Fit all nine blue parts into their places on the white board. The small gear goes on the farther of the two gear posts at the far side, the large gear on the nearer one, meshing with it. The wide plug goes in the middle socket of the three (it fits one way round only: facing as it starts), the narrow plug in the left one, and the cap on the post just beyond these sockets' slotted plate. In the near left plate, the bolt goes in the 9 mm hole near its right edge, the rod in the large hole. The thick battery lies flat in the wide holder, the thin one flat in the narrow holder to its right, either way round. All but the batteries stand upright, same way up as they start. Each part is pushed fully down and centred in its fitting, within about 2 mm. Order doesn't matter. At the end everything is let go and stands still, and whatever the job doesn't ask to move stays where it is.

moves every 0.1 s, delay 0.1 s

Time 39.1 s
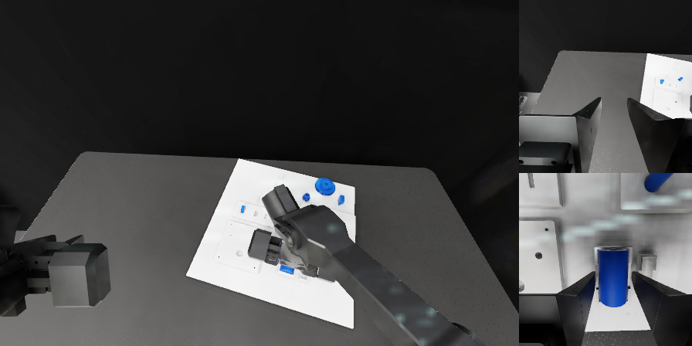C551 R524640298507599515596497472043 L436580284496566575600501504032

R504474501
R510477497
R508487497
R503495499
hold
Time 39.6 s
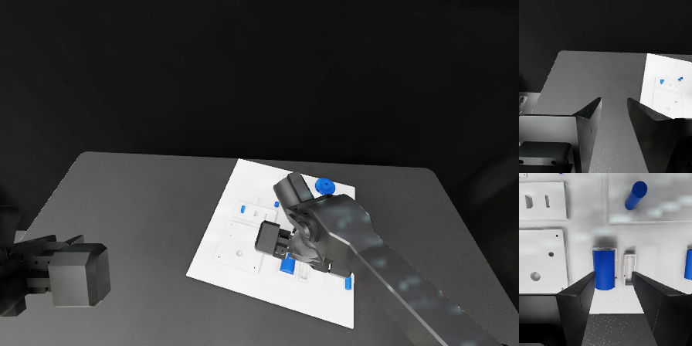C551 R527631298505599516596499472043 L436580284496566575600501504032

hold
R507501500
R527505498500499499500
R551511494500498499500
R566514488
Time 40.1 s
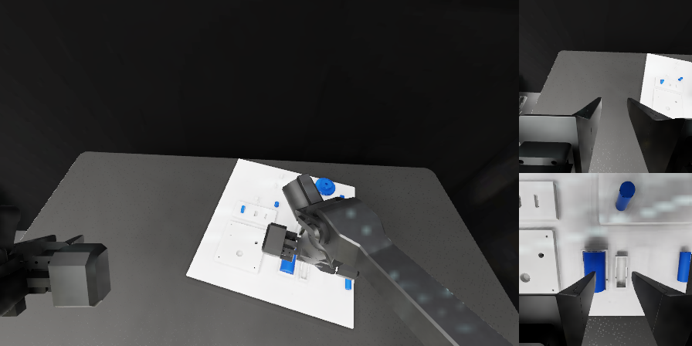C551 R534632297506599516596499473043 L436580284496566575600501504032

R566515482500498500500
R555514480
R535510485500498499500
R514504493
R501500498
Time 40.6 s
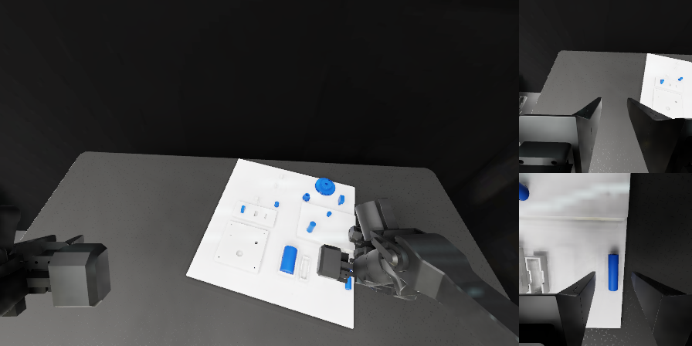C551 R559638289505599516597499476043 L436580284496566575600501504032

hold
hold
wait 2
R500504501
R500512501500501501500
R500515501
